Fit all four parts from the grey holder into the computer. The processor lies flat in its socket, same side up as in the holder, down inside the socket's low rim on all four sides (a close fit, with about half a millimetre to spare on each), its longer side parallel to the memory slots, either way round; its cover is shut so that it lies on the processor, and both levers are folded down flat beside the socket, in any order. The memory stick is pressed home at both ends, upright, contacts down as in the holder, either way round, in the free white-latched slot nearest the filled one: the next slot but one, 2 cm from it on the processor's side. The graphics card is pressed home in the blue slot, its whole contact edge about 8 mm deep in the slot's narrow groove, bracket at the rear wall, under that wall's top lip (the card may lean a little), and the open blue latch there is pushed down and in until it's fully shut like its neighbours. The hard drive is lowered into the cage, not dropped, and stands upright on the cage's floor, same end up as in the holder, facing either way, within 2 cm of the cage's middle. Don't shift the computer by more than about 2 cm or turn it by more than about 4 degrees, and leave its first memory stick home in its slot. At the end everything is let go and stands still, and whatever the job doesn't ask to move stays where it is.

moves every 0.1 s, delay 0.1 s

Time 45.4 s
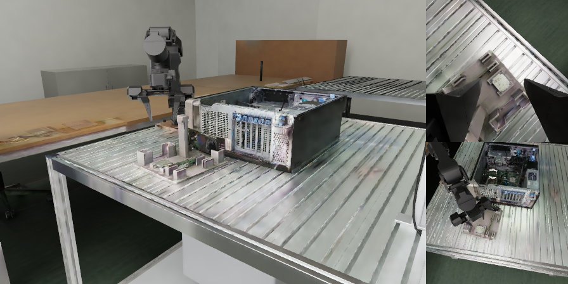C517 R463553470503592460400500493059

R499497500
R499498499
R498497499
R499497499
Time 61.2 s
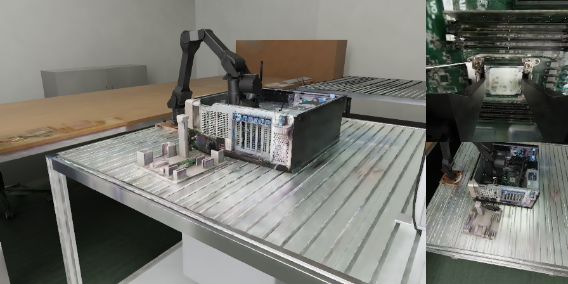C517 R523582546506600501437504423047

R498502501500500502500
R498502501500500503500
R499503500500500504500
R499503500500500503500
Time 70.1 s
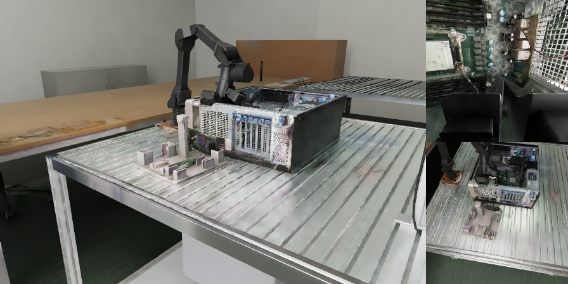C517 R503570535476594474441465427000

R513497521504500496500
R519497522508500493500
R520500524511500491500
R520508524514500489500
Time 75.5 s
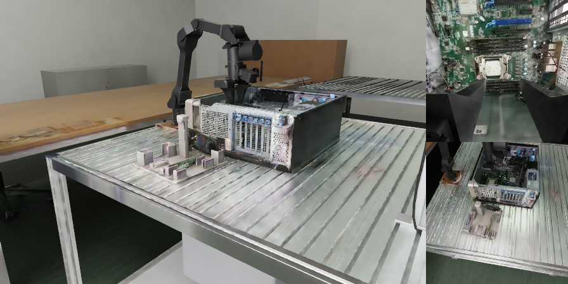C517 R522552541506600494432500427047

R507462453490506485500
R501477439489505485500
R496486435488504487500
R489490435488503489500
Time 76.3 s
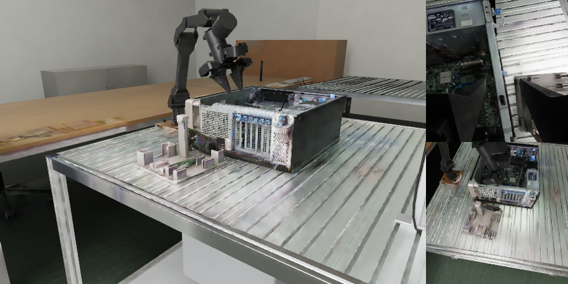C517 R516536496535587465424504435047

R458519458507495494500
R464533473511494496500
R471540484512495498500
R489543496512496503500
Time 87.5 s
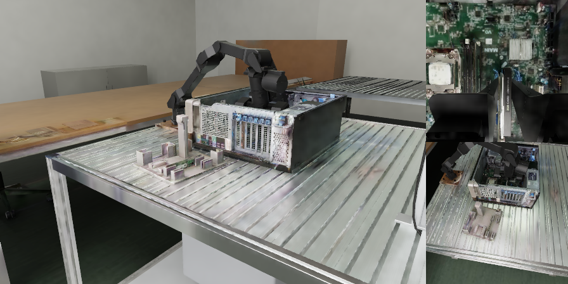C517 R546572526520595525577500437011

R500502501
R499503500
R500502500
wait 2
R499503500
R500503501500500501517
R500502500500500501517
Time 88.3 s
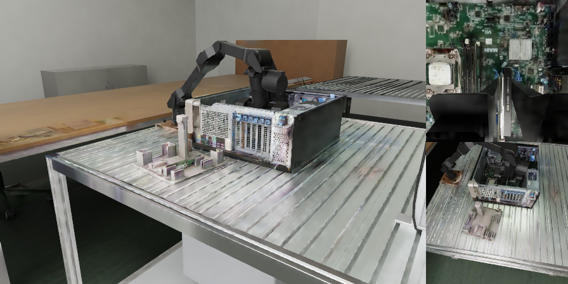C517 R546572526520595524577500436012

R500502501500500501516
hold
hold
hold
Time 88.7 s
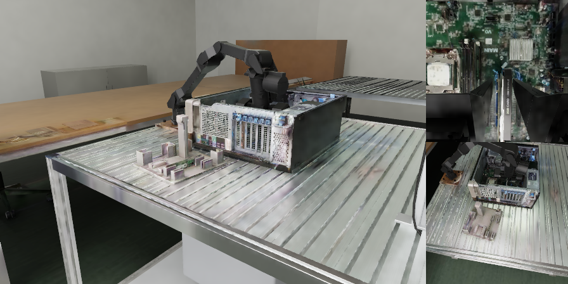C517 R546573526519595525578500437028

hold
R500494499
R499487499500500499500
R497473497499506498533
R495464497499511499533
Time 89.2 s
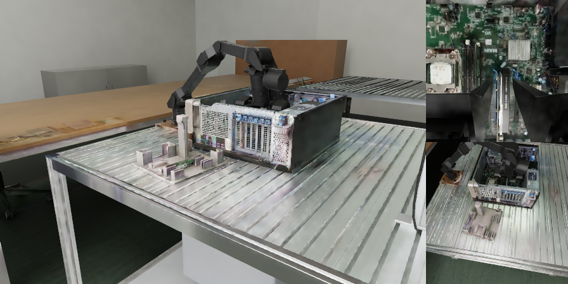C517 R546570526520595524577500436034

R491451494498527498520
R486442492499540498500
R481451485501549497500
R480462477502551496500
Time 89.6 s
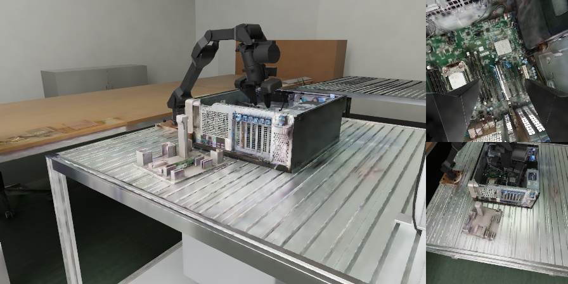C517 R542550523530595512545497410062

R478476470504552496500
R477481464504551495500
R476487465504548493500
R476489466504545492500
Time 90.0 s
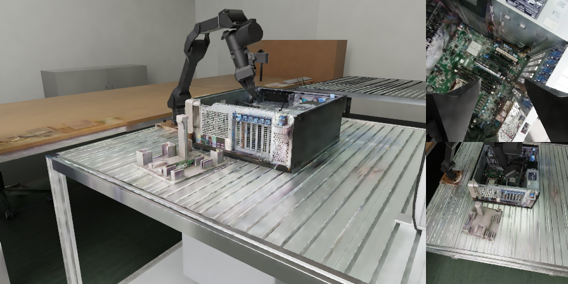C517 R532541511536593492475501403061

R481504473503531494500
R486518479502519496500
R492522488501507498500
R495516493
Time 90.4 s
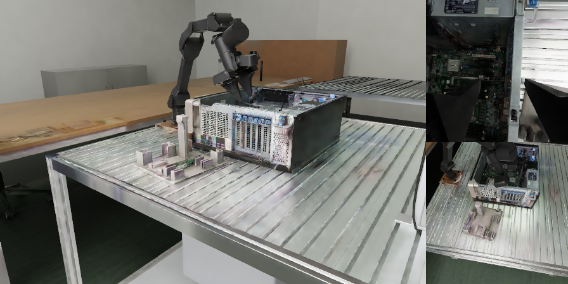C517 R525544501537591481440507420061

R498507497
R500502500
hold
hold
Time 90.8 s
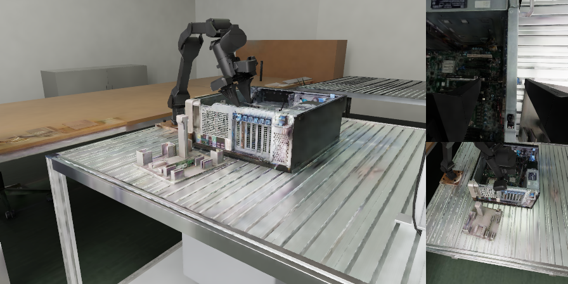C517 R524547499537591480439508421061

hold
hold
R500506500
R501511501
R501517501
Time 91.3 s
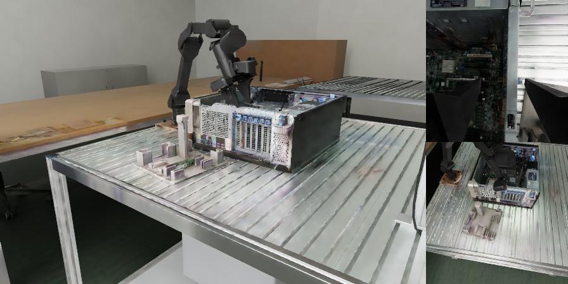C517 R524548500537591480439508421061

R501519501
R500517501
R500515501
R501511501
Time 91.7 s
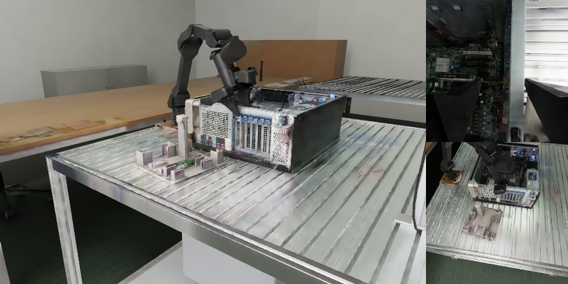C517 R524555500537591480439508421061

R502509503
R503505504
R503501504
R501500503
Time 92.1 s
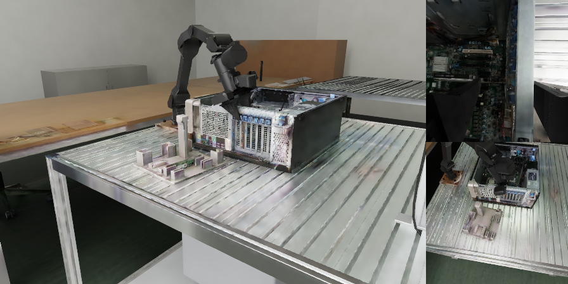C517 R525558501537591480440507421061

hold
hold
hold
hold
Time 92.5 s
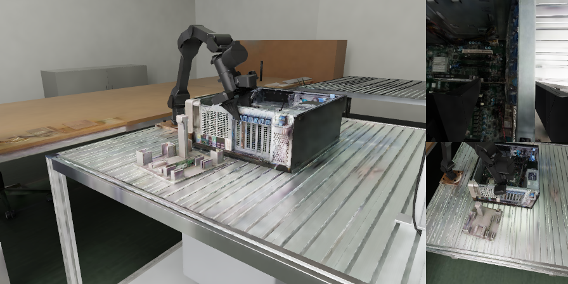C517 R525558501537591480439507421061

hold
R498498497
R495495494
R495481495
R497468496
R494463496500506501460
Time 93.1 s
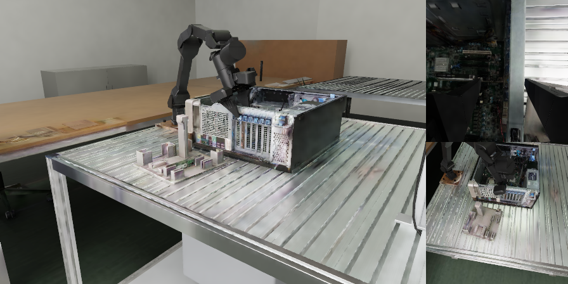C517 R524553500537591481439508421061

R491465494500511501460
R481479488500526500463
R471489483500538500485
R465496481500547498506
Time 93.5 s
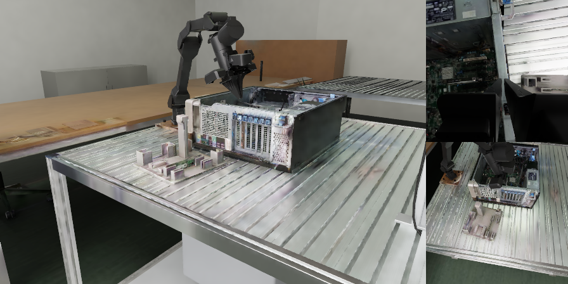C517 R519541497531591473422508437007

R463496482498550497500
R464499483498551496500
R464502483499551495500
R466507485499551496500
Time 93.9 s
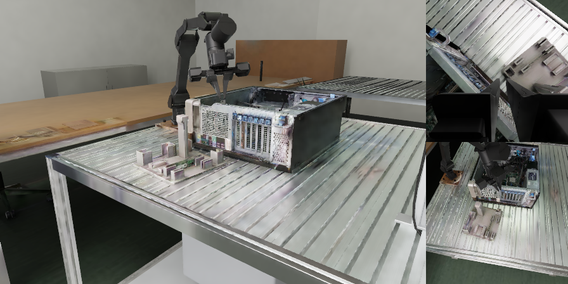C517 R505541490508590457400510501009

R467509486499551497500
R469511487497549498500
R471511489495546498500
R478520492494534499500
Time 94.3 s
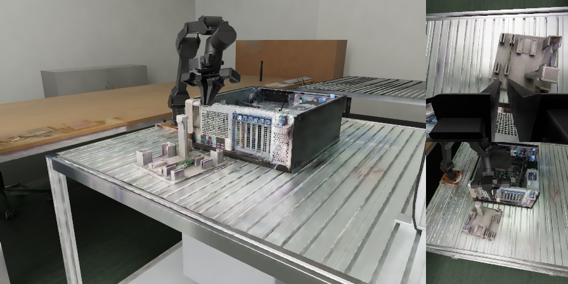C517 R493545485481589459424514564009

R486528495495521500500
R493527497498509501500
R498519498499503500500
R500508499
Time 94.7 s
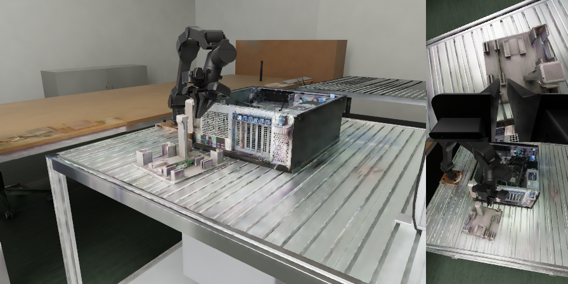C517 R488554484470587461444517581009

R499503499
hold
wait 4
R500504499
R501509499
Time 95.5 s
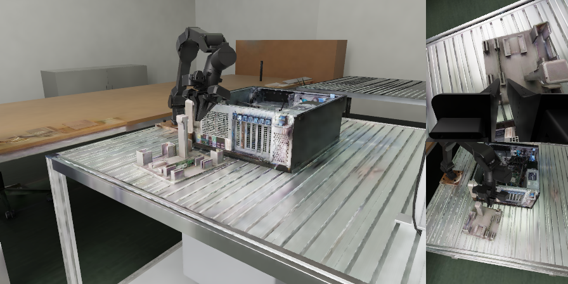C517 R488556484470587461444518581009

R501520497500501500500
R502529495499502500500
R503533497
R505531499
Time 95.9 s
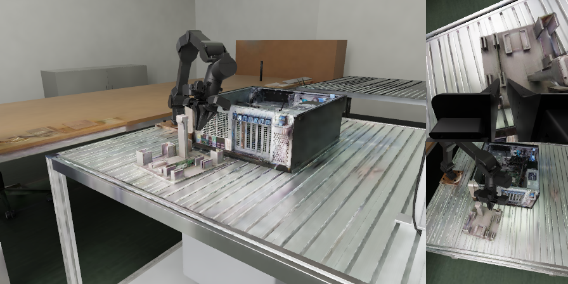C517 R488565483470587461445518582009

R504522500
R503514500
R502506500
R501503500
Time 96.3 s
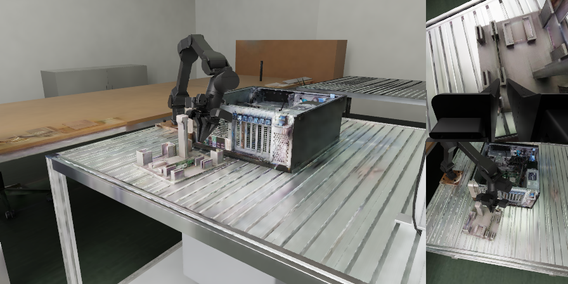C517 R490573483470587460445518582009

hold
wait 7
R500505499501500499500
R500511498502501500500
R500516498503501501500
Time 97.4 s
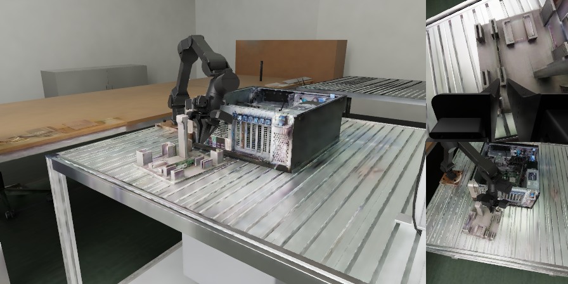C517 R490574482470587461446518582009

R500517497503502501500
R498514496
R497509495
R497506497
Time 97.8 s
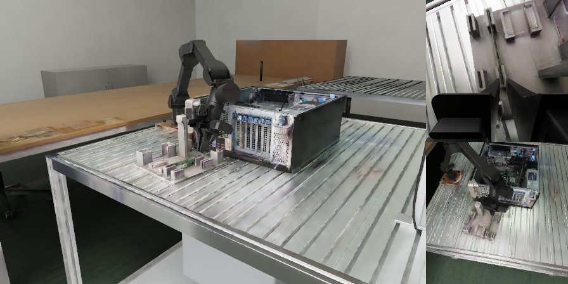C517 R489580482468588465447515584009

R500506499
R500503500
hold
hold
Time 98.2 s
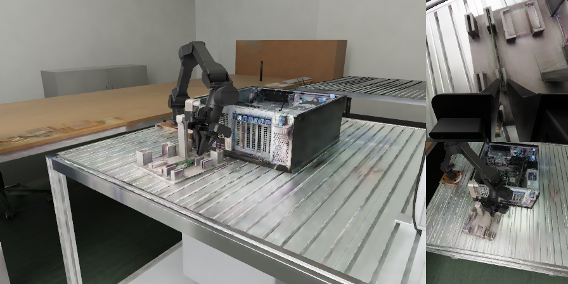C517 R489582481468588465448515584009

hold
R500502501
R500503501
R500502500
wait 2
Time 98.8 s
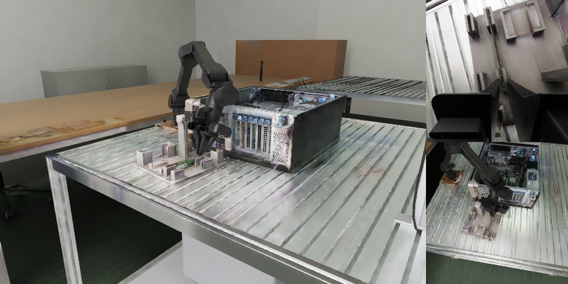C517 R489582480468588464448515584009

hold
R500501500500500500491
R500501500500500500491
hold
hold
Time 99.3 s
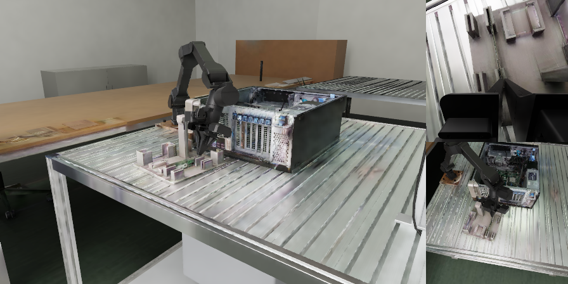C517 R489582480468588464448515584001

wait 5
R500497501
R500495502
R500491502
R501487501
R500485500
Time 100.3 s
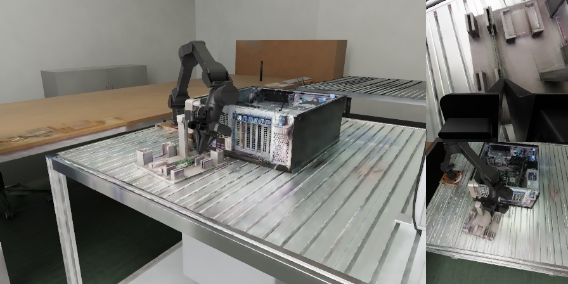C517 R489581481468588465447514584001

R500484501
R499483500
R499481500
R500484500
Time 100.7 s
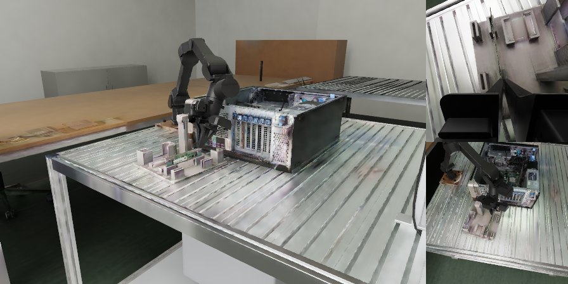C517 R489577482468588466447514584001

R500486500
R499492500
R500495500
R499498499
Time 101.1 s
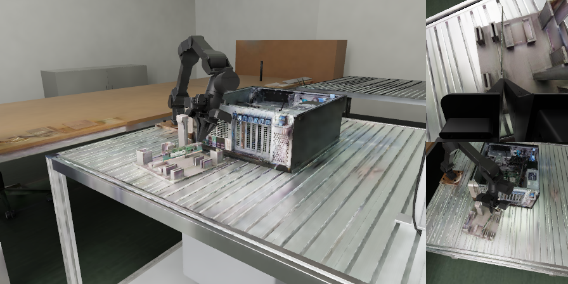C517 R489572482468588465447514584000

R499497499
R500498500
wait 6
R500494500
R501490500
R503479502
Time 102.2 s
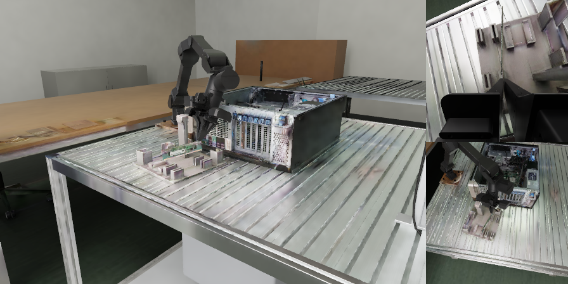C517 R489570482468588465447515584000

R504471504
R506459506
R507453508500499499500
R514451512499495498500
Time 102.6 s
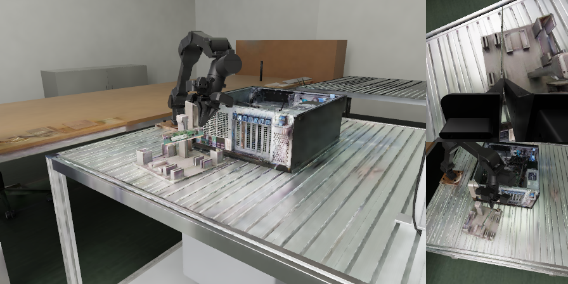C517 R490560483468588465447515584000

R519451514498492498500
R532454519498483498500
R540456523498475499500
R545464533498475498500
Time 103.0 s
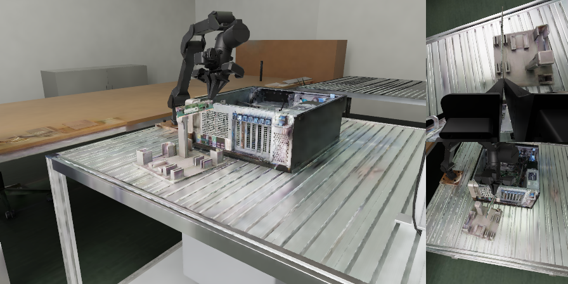C517 R500538489477588458435518574000

R544472541499481498500
R540481550500489497500
R536486555502494496500
R531490559502497496500
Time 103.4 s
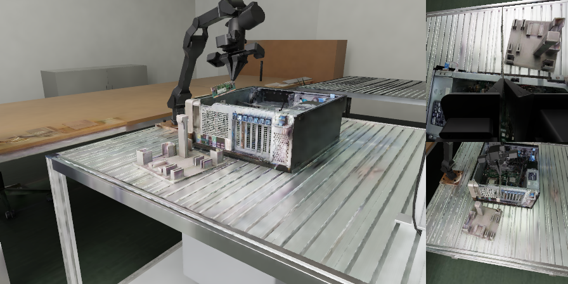C517 R518527506491588453420521556000

R528492560502498496500
R530500559503499496500
R534506557504499496500
R538515553504500497500
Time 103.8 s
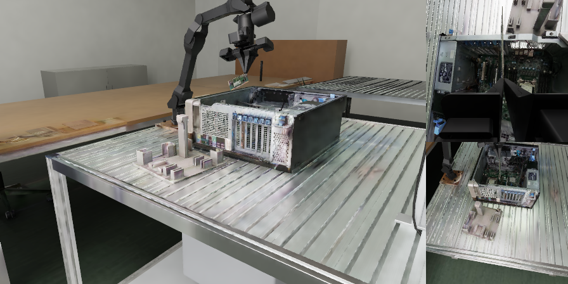C517 R530525530497590456420524554000

R539521550504500498500
R531533539505501502500
R522542529506502505500
R510550515506504508500
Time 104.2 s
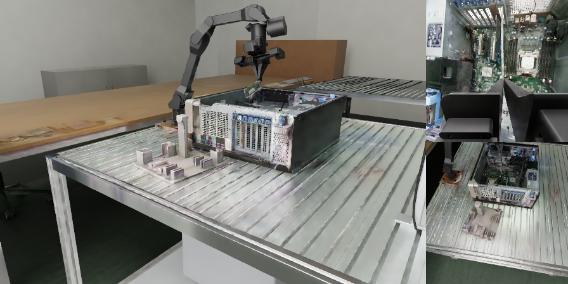C517 R544535548496592461420520556000

R504553507506505509500
R500548502506504509500
R500540501505503508500
R500527501503502506500
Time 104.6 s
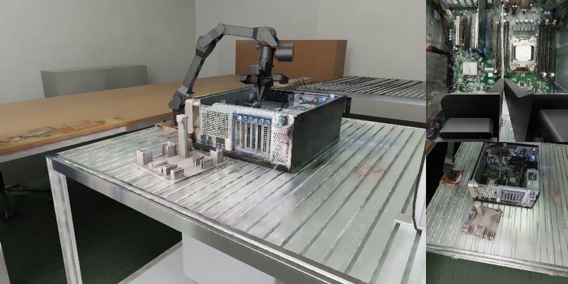C517 R546555551483594469422506562000

R500517501502502504500
R500508501
R500502500
hold
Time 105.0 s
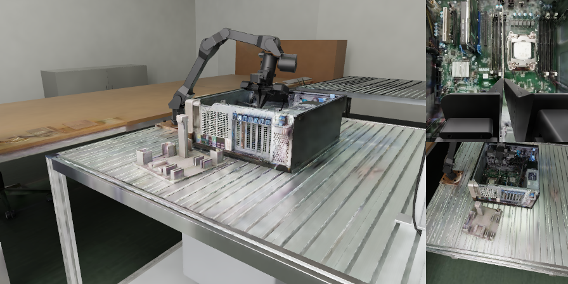C517 R546561551478593472423501563000

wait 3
R499503498502500499500
R497505496503500497500
R494510493506500495500
R493513490507500494500
